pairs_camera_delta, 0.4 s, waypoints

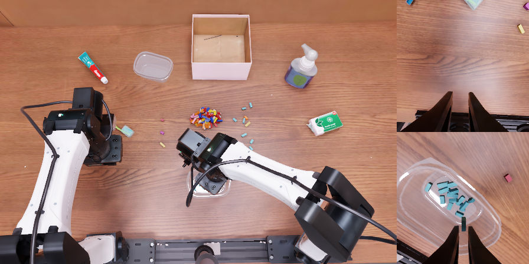R 48 130 850, 3 35 93, 62 -74 26, 10. L -230 70 793, 1 34 94, 100 -6 1, 19. Camera 909, 0 -34 -94

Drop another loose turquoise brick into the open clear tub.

R: position x=-3 y=+2 z=+4 rotation rx=+0.0 ry=+0.2 rz=+0.5 grip=+7 | L: grip=+1
